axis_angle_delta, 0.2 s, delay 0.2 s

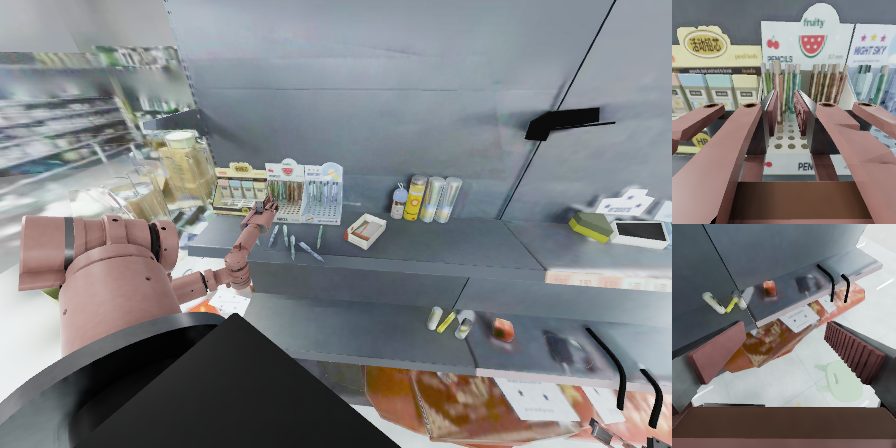R 566 -443 -215, 72 3 -69, 1 -100 -3, 81. L 539 674 96, 85 52 0, 52 -85 0, 18. Base. Head 34 34. Camera 48 29 529, 67 46 -58, 57 -82 0

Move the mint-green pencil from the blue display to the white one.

right position: 0.0 0.0 0.0; rotation: -0.65 -0.76 0.09 0.1
left position: 4.7 -5.2 1.3; rotation: -0.61 0.79 0.04 3.5; gripper: 2.9
base: 0.0 0.0 0.2
head: -0.1 0.0
